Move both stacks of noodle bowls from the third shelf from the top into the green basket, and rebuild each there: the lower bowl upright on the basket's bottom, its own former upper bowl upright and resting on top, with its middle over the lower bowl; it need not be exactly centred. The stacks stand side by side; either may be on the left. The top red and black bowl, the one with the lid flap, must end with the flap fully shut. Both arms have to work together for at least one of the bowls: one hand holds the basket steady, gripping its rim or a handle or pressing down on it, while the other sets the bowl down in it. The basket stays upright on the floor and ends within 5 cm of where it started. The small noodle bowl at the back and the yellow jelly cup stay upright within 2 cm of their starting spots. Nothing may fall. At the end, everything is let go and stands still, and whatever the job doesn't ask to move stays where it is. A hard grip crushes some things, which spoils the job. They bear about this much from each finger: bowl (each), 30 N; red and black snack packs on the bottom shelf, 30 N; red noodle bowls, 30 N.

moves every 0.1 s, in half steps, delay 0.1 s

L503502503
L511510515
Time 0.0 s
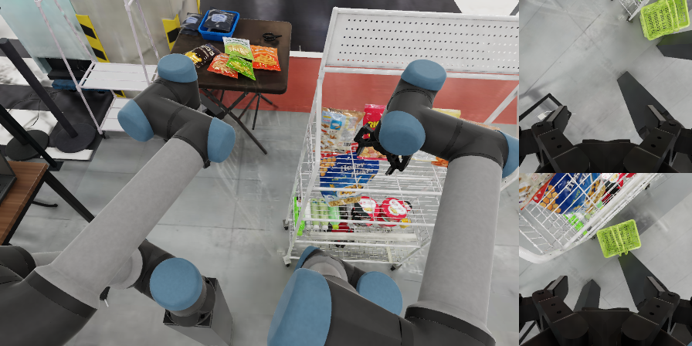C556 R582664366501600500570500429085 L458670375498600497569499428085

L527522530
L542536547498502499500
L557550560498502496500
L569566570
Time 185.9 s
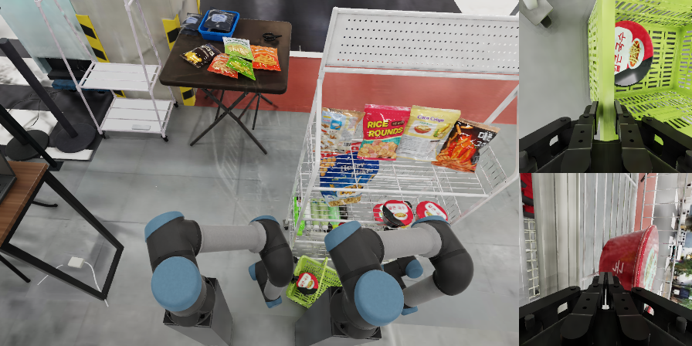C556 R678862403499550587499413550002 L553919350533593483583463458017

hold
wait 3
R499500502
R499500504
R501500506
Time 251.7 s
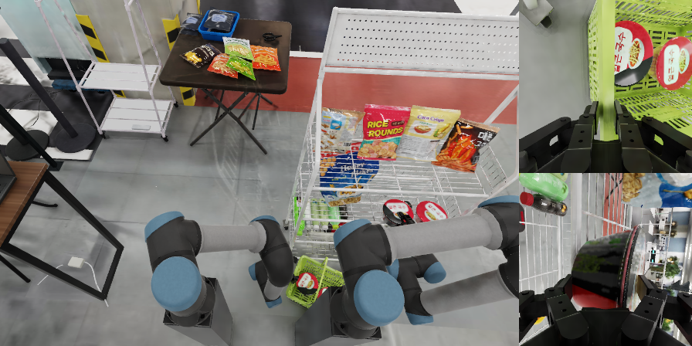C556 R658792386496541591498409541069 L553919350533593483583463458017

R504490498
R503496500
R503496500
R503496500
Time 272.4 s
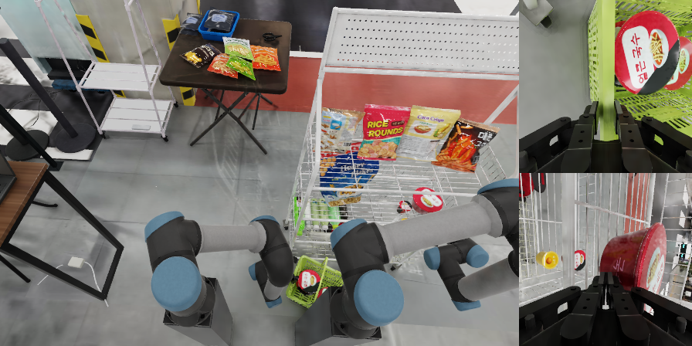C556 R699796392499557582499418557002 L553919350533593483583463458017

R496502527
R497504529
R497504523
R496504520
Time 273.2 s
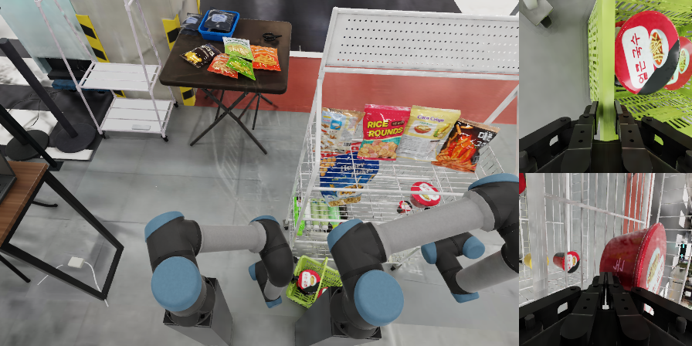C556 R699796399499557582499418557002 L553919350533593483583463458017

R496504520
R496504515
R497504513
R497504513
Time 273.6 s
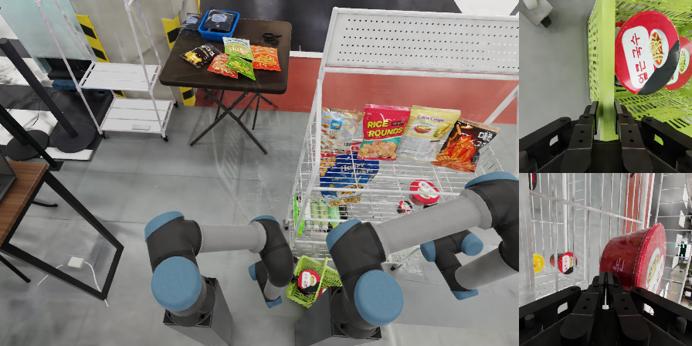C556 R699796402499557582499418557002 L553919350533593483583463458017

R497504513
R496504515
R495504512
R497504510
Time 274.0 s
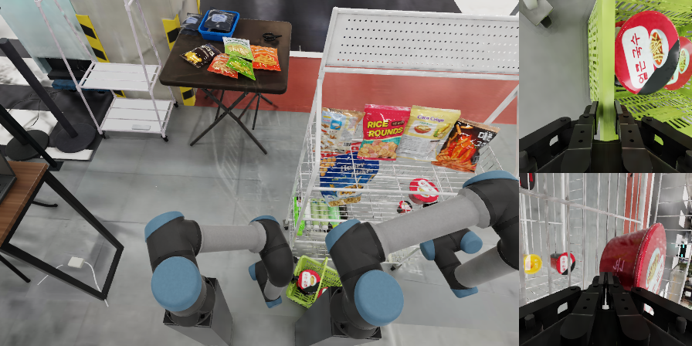C556 R699796404499557582499418557002 L553919350533593483583463458017

R496504507
R496504507
R496504507
R496504507
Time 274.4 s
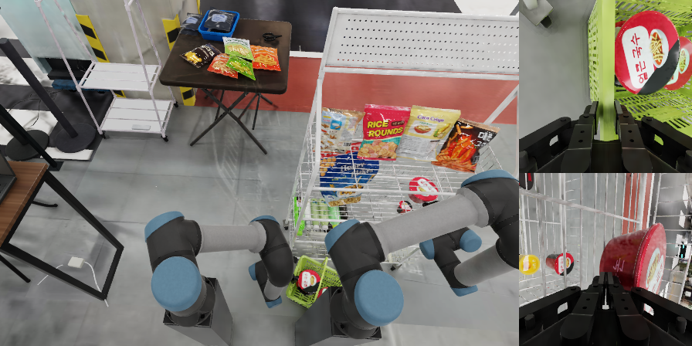C556 R699796405499557582499418557002 L553919350533593483583463458017

R496504507
R496504507
R496504507
R496504507
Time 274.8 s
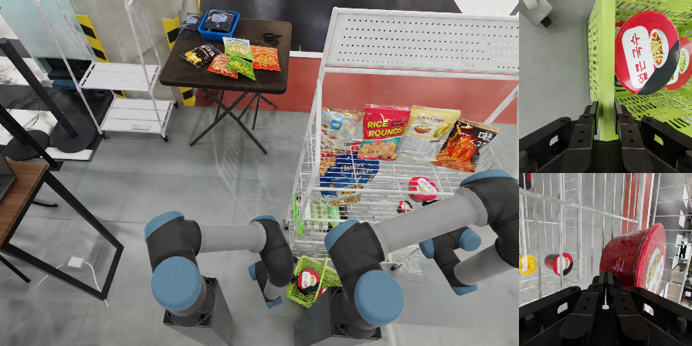C556 R699796406499557582499418557002 L553919350533593483583463458017

R496504507
R496504507
R496504507
R496504507
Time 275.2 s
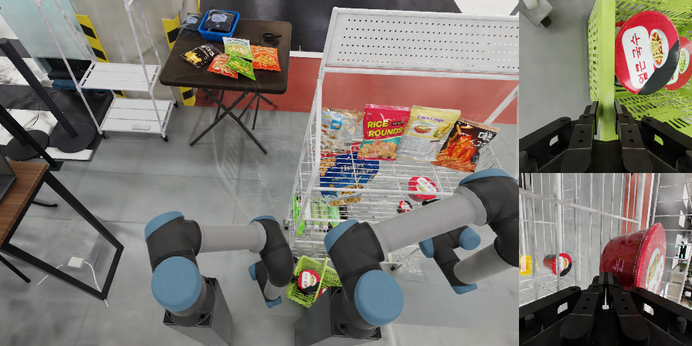C556 R699796407499557582499418557002 L553919350533593483583463458017

R496504507
R496504507
R496504505
R497504503
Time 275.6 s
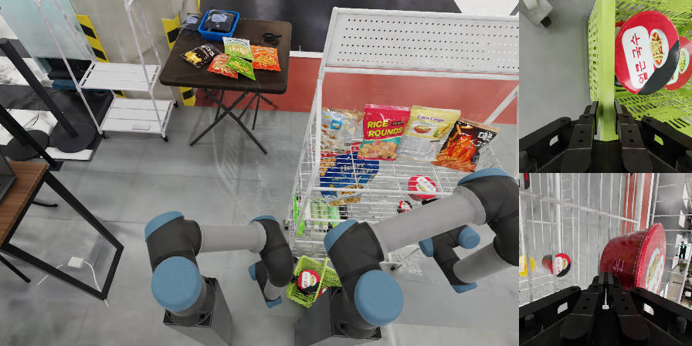C556 R699796408499557582499418557002 L553919350533593483583463458017

R496504502
R496504502
R497502500
hold
hold
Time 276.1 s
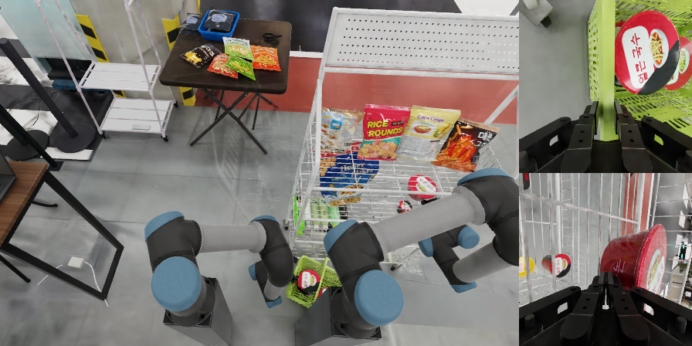C556 R698796409499557582499418557002 L553919350533593483583463458017

R499502502
R499502504
R499502507
R499500507
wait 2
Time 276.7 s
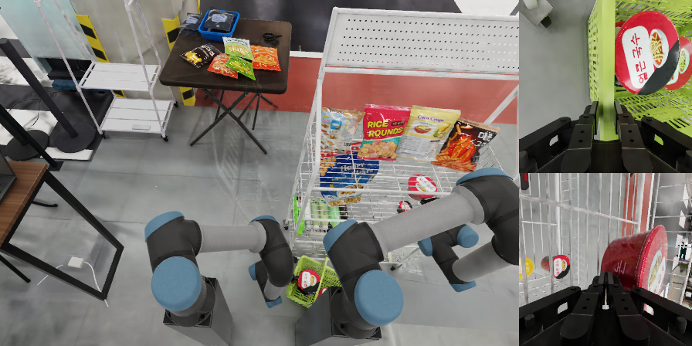C556 R698797410499557582499418557002 L553919350533593483583463458017

R500500503
R501500506
R501500506
R501500506
R499500504
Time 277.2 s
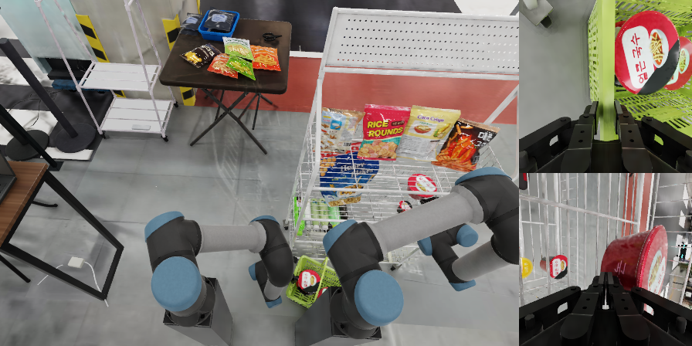C556 R698797410499557582499418557002 L553919350533593483583463458017

R499500504
R499500504
R499500504
R499500504
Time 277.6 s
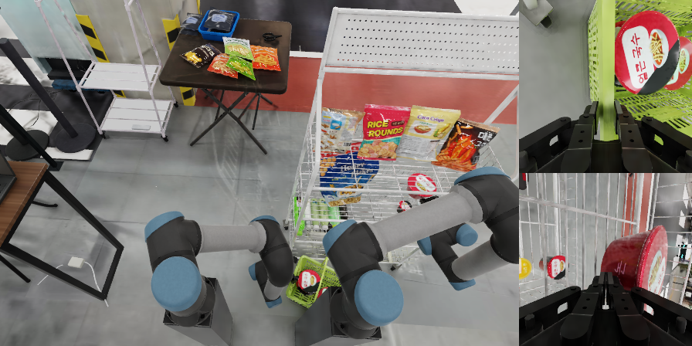C556 R698797411499557582499418557002 L553919350533593483583463458017

R502500504
R502500504
R501500506
R499500504
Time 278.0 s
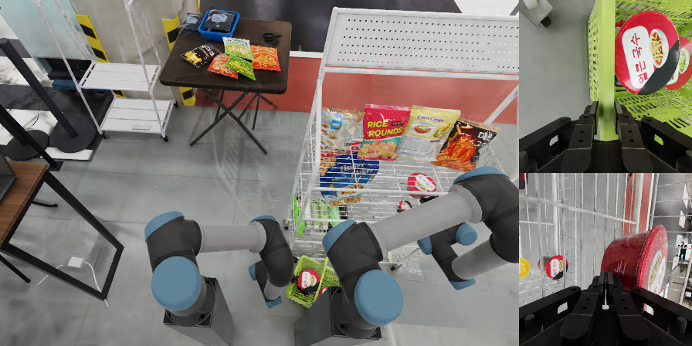C556 R698797412499557582499418557002 L553919350533593483583463458017

R499500504
R500500503
R501500506
R501500506
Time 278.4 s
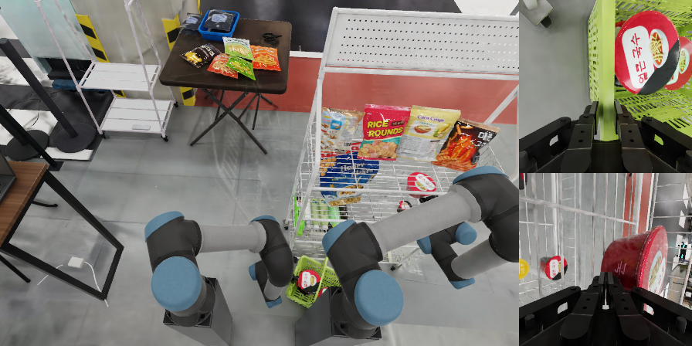C556 R698797413499557582499418557002 L553919350533593483583463458017

R501500506
hold
R500500503
R499500504
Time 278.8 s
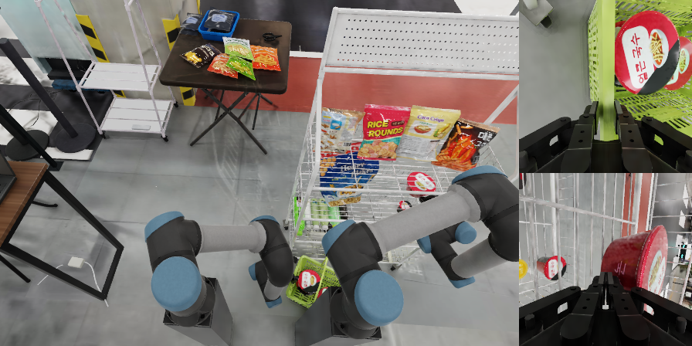C556 R698797413499557582499418557002 L553919350533593483583463458017

R501500506
R500500500
hold
hold
hold
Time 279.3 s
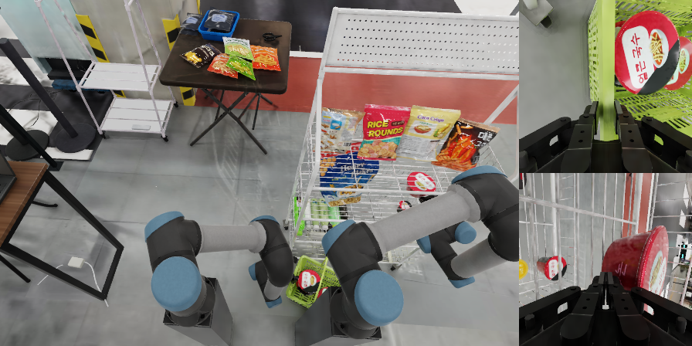C556 R698797413499557582499418557002 L553919350533593483583463458017

hold
R501496498
R501494498
R501494498
R503492497503500500499
R503490497
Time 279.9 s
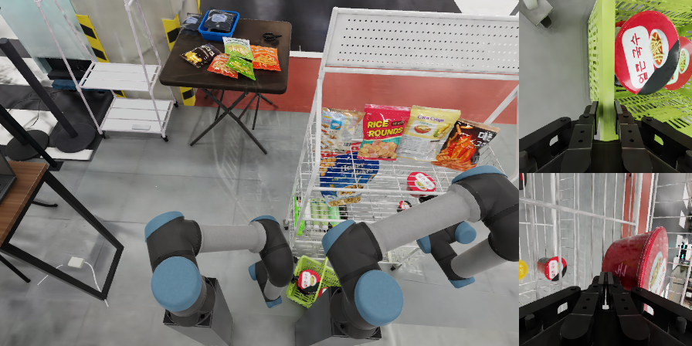C556 R697797413499557582499418557002 L553919350533593483583463458017

R503490497
R503492497
R504490498
R505488497
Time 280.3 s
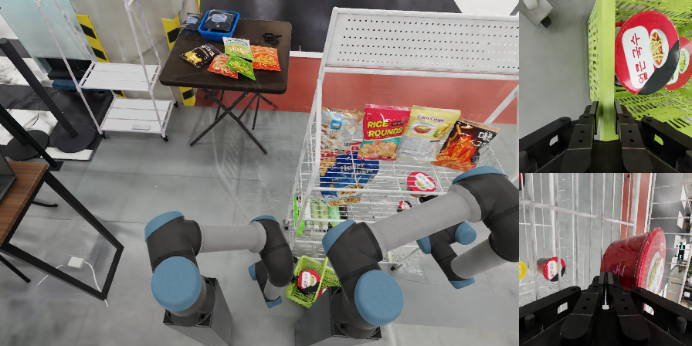C556 R697796413498557582499418557002 L553919350533593483583463458017

R505488497503502500499
R505488497
R504490498
R503492497
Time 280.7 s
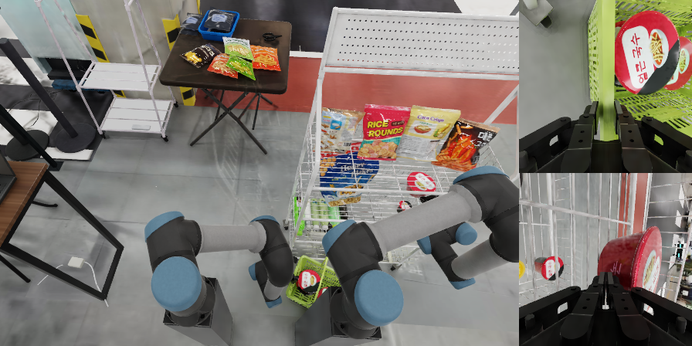C556 R697795413499556583500417556002 L553919350533593483583463458017

R503490497
R504488498503500500499
R505488497
R505488497
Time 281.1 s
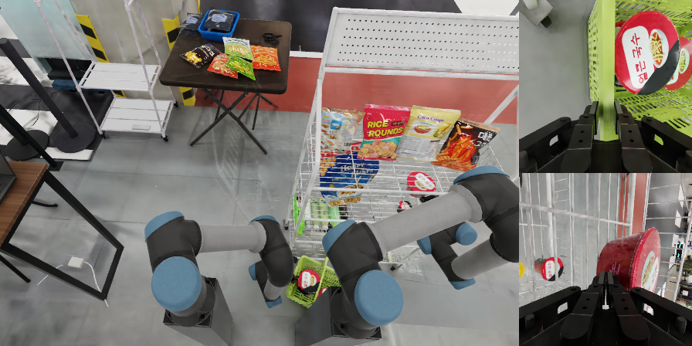C556 R697794413499555583500417555002 L553919350533593483583463458017

R504490498
R504488498503500500499
R506488499
R506486499
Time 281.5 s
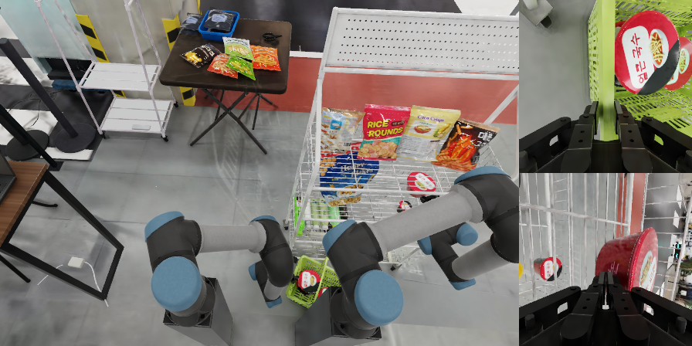C556 R697794412498554584500416554002 L553919350533593483583463458017

R506488499503500497499
R504488498
R504488498
R504488498503500500499
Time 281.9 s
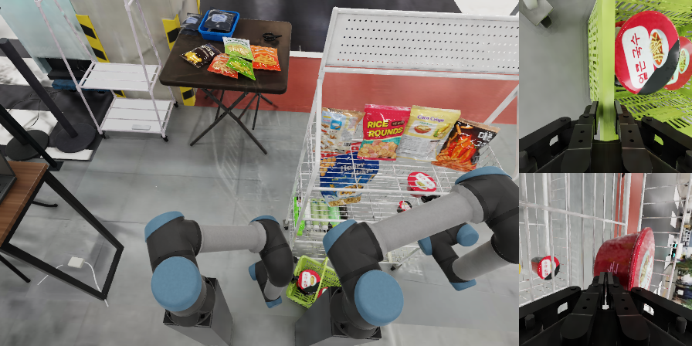C556 R697793412499553585499415553002 L553919350533593483583463458017

R504486498
R504486498
R504488498503500500499
R506488499
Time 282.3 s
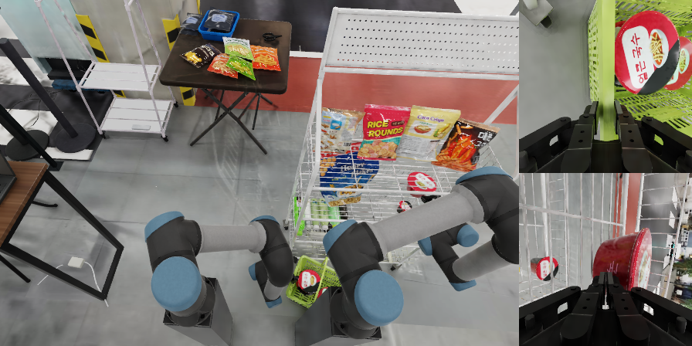C556 R697792412498552585500415552002 L553919350533593483583463458017

R506488499
R506488499503502500499
R504488498
R504486498
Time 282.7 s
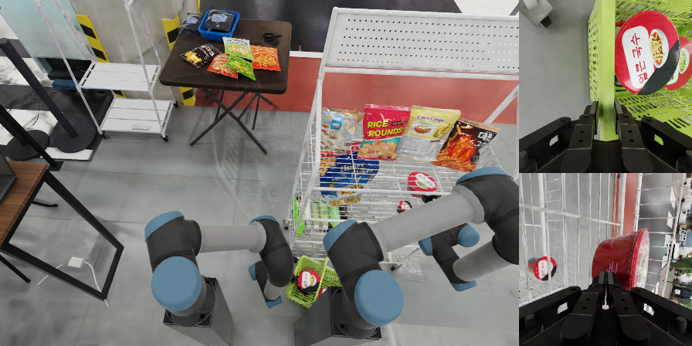C556 R697791412499551586500414551002 L553919350533593483583463458017

R503490500503500500499
R504488498
R504490498
R503490500
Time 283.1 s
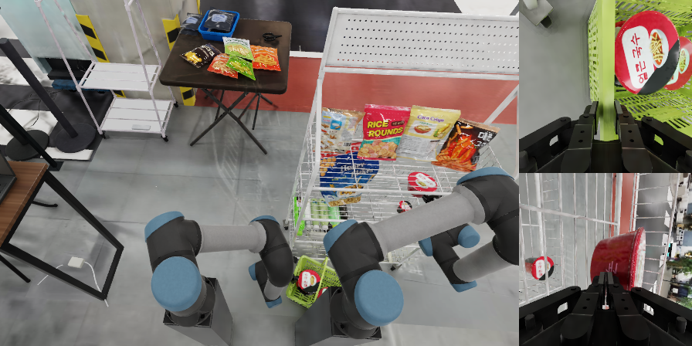C556 R697790412499550586500414550002 L553919350533593483583463458017

R504488501504500498499
R506486499
R503488500
R503490500
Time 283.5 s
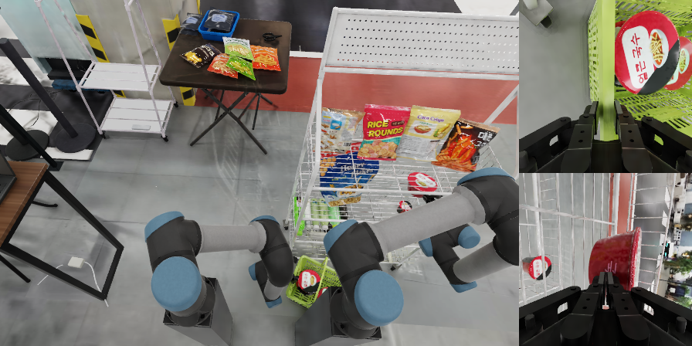C556 R697789412499549587500413549002 L553919350533593483583463458017

R503490500
R504488501503500500499
R504488501
R504486501
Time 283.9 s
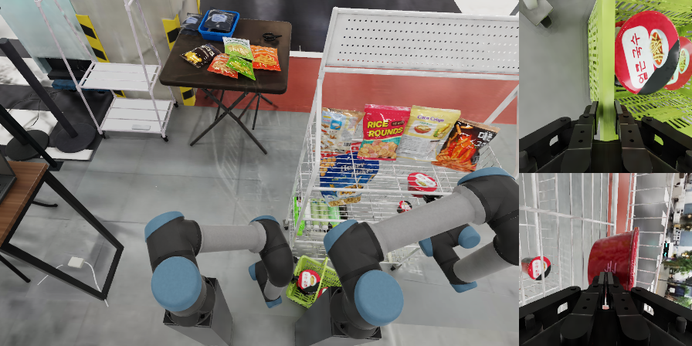C556 R698788412499548588500412548002 L553919350533593483583463458017

R503488500503500500499
R503490500
R503490500
R503492500503500500499
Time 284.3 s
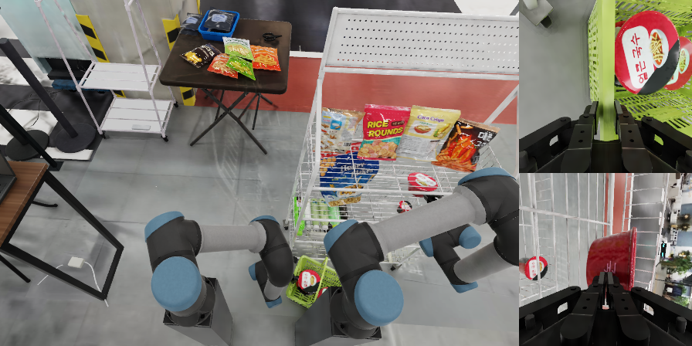C556 R697787412499547588500412547002 L553919350533593483583463458017

R503490500
R504488501
R503490500503500500499
R504490501
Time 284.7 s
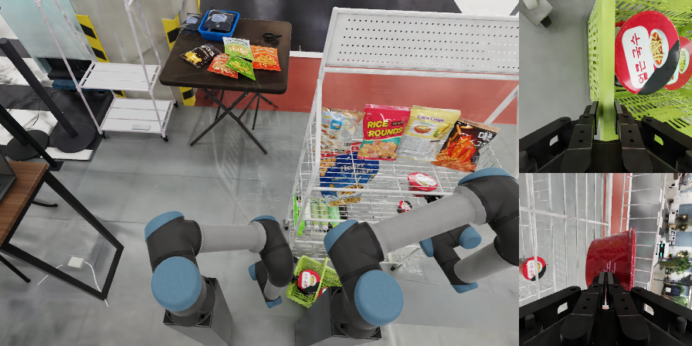C556 R697786412498546589500411546002 L553919350533593483583463458017

R503492500
R503496500
R503496500
R503496500
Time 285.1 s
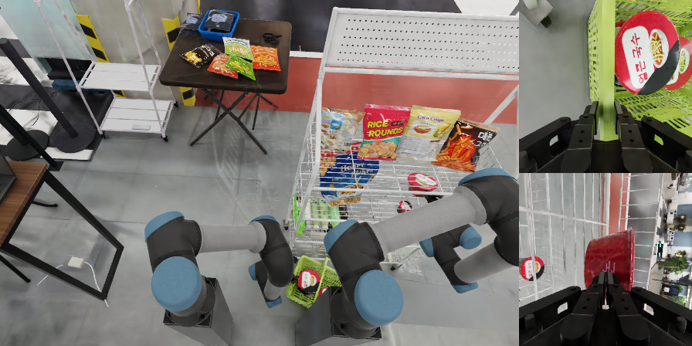C556 R698785412498545589500411545002 L553919350533593483583463458017

R503496500
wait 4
R500496500
R500496500501500498499
R500494503503500500499
R500496503
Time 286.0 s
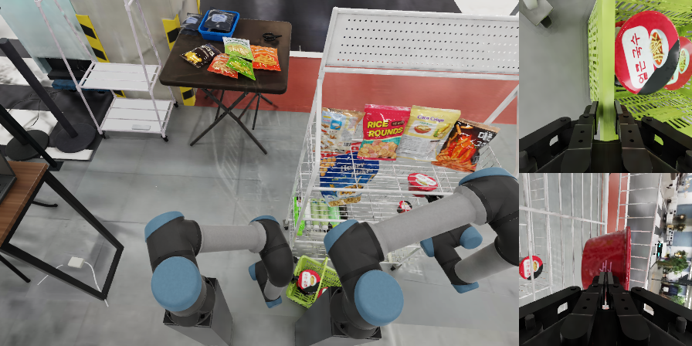C556 R698784412499545589499411545002 L553919350533593483583463458017

R499498502504500501499
R497498500
R496498502
R496500502502500501499
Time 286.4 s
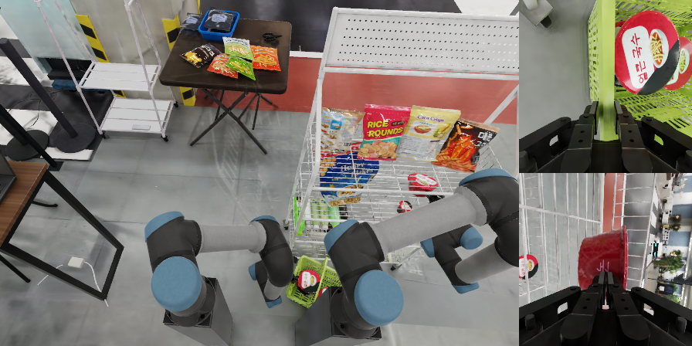C556 R698783413499543590499410543002 L553919350533593483583463458017

R497498503
R497498503503500500499
R497500503
R497500503503500500499
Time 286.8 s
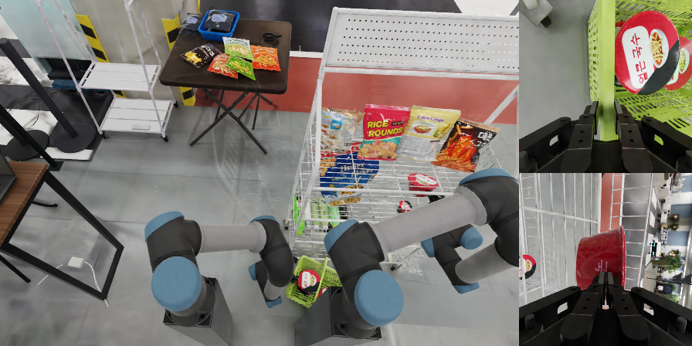C556 R698782413499541591499409541002 L553919350533593483583463458017

R495500503
R495500503504500501499
R495502503
R496500505
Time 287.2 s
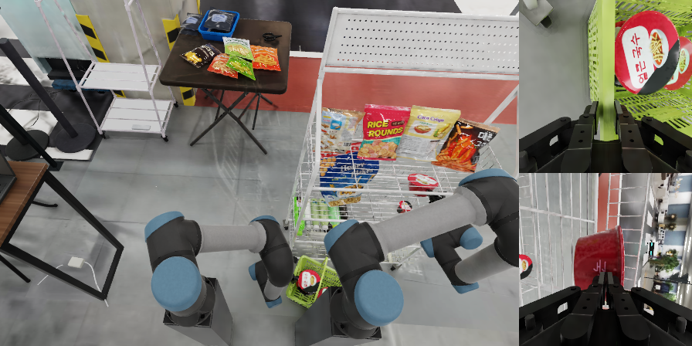C556 R698781413499540592499408540002 L553919350533593483583463458017

R495500503
R495500503502500501499
R496500505
R496500505503500500499
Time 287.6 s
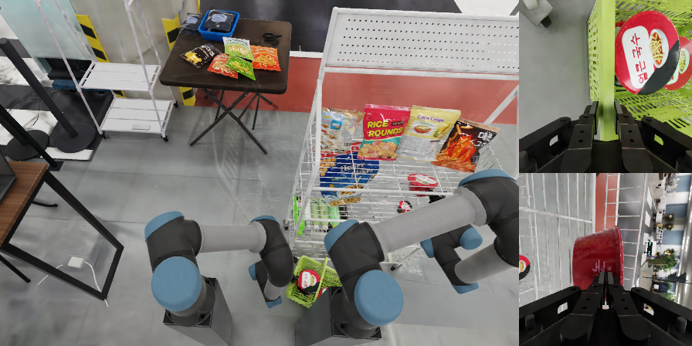C556 R698780414499539592500408539002 L553919350533593483583463458017

R496500505
R495500503503500500499
R496502505
R496500505504498501499
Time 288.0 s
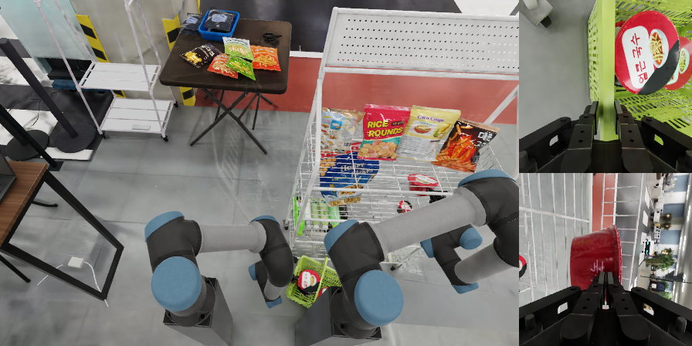C556 R698779414500537593499407537002 L553919350533593483583463458017

R495502506
R493502505
R495506503
R494508501
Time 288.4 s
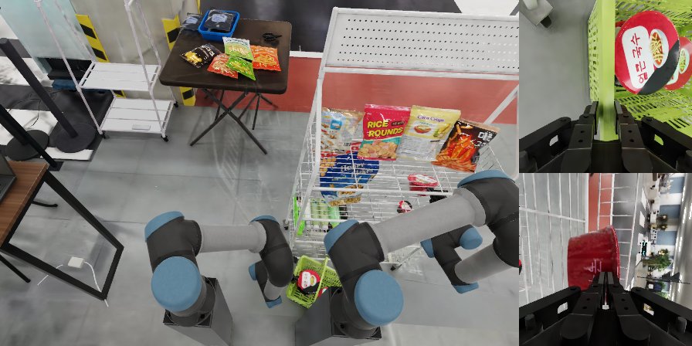C556 R699778415499536593499407536002 L553919350533593483583463458017

R494506501
R494506501
R496506502
R496506502
R496506502
R496506502
R496508499
R496510499500500503499
R496510499
R496510499500500503514
R497510497500500500506
R497512497500500500505
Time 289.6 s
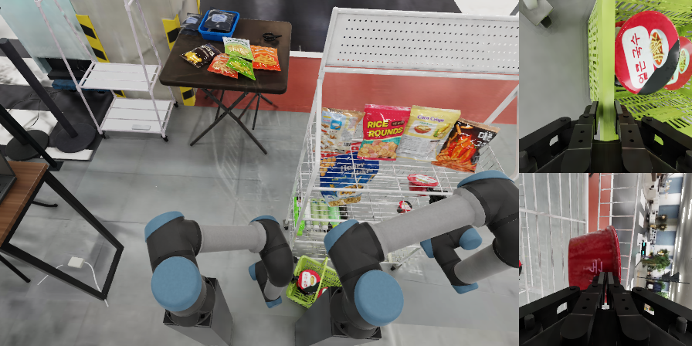C556 R698779415499535594500406535014 L553919350533593483583463458017

R497510497
R497510497
R498508499
R500510497502500501508
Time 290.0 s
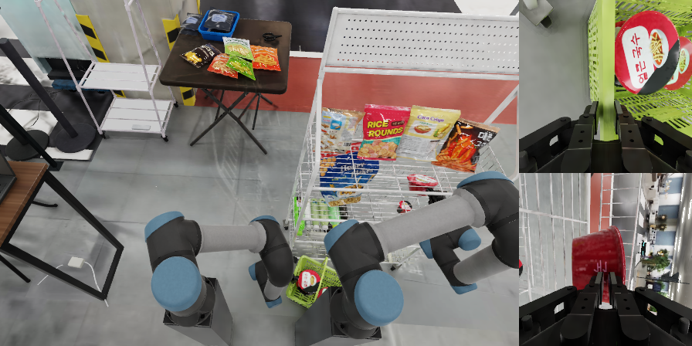C556 R698780415499535594499406535008 L553919350533593483583463458017

R498510496502500501508
R498510496502500501507
R498508499500500500504
R500508497
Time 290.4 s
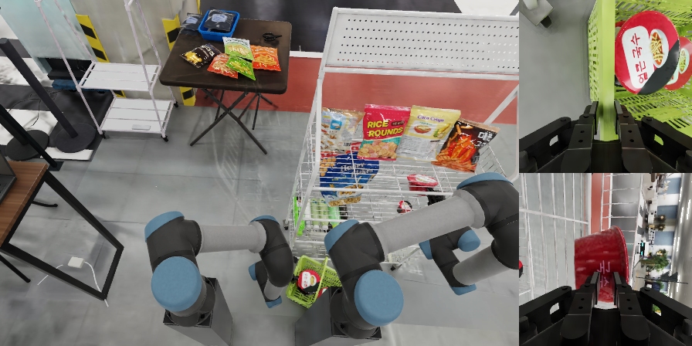C556 R698781414498534594499406534016 L553919350533593483583463458017

R500508497
R498508496502500501505
R497510497502500501505
R497508497
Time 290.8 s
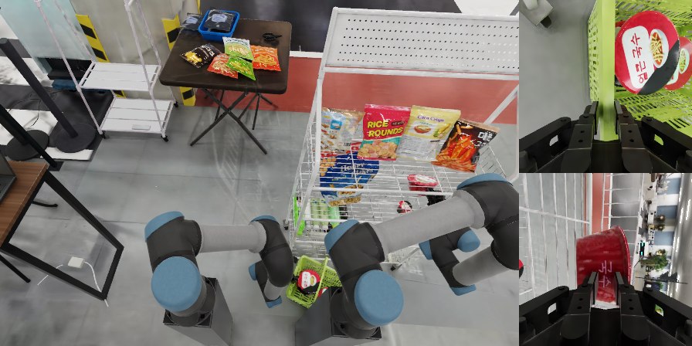C556 R698782414498534594500406534024 L553919350533593483583463458017

R500508497
R500508497
R500508497
R498508499500502500508
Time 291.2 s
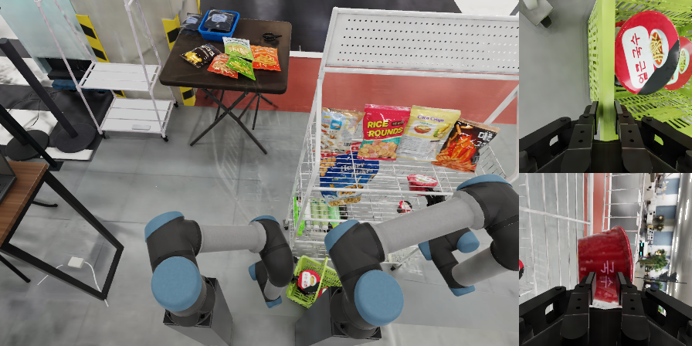C556 R698782414498534594499406534024 L553919350533593483583463458017

R498510499500502500508
R500510497500500500507
R500510497
R498510499502500501500
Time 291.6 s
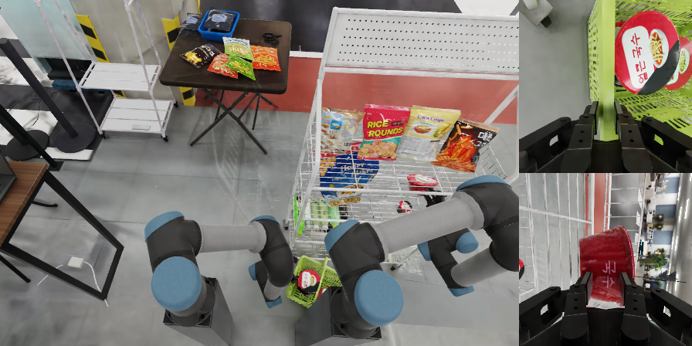C556 R698783414499533594499406533032 L553919350533593483583463458017

R498508499
R498508499502500501508
R498510499502500501508
R498510499502500501508
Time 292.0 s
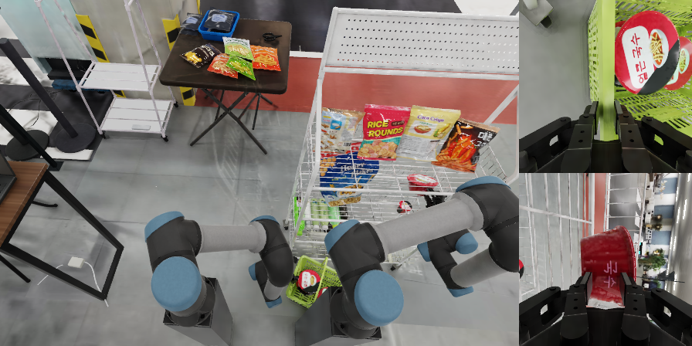C556 R698783414499532595499405532036 L553919350533593483583463458017

R498510499502500501505
R498510499500500500505
R498510499
R498510499
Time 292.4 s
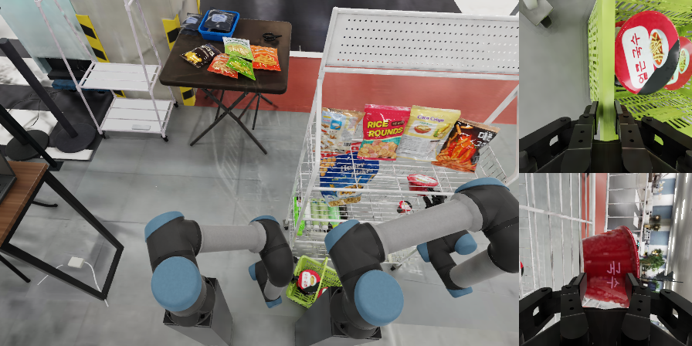C556 R698784414499531595499405531045 L553919350533593483583463458017

R498510499
R498510499502500501500
R498512499502500501508
R498512499502500501508
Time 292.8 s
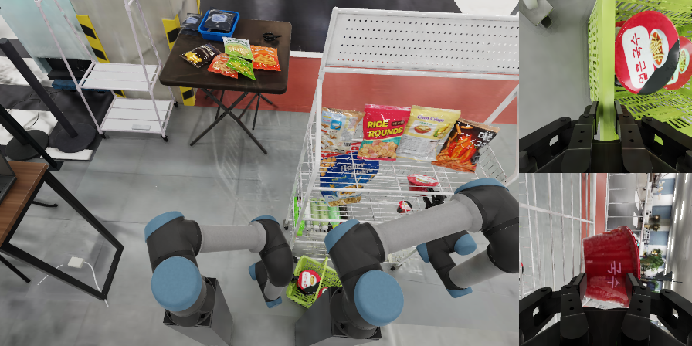C556 R698785414499531595499405531045 L553919350533593483583463458017

R498512499500502503508
R497510500500500503505
R497510500502500501505
R497510500
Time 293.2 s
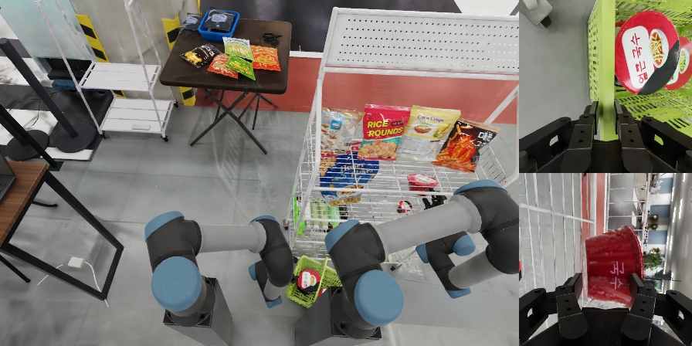C556 R698786414499530595500405530056 L553919350533593483583463458017

R498510499
R498510499
R497512500
R497512500502500501508
